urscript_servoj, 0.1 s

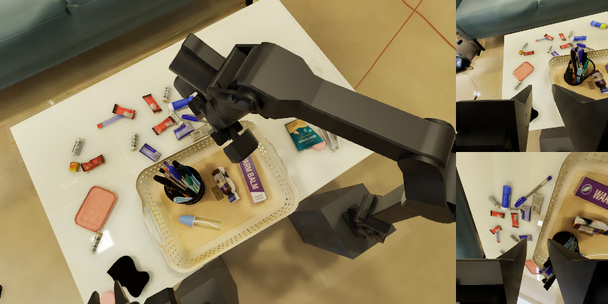R joints 31 106 100 -63 -5 111, 362 4 173, 28 26 -93, -93 -15 -32, 27. L joints 26 39 66 -74 16 28, 170 261 267, 71 5 -70, -8 -99 -14, 26. Camera 178 60 651, 22 -13 -97, -50 -86 0
servoj([0.5396, 1.8483, 1.7511, -1.0938, -0.0796, 1.9313]) # right
rq_move(175) # right
servoj([0.4604, 0.6861, 1.1576, -1.2867, 0.2773, 0.4818]) # left
rq_move(177) # left

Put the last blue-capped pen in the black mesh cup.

servoj([0.5015, 2.0005, 1.9107, -1.2491, -0.0471, 2.2117]) # right
rq_move(174) # right
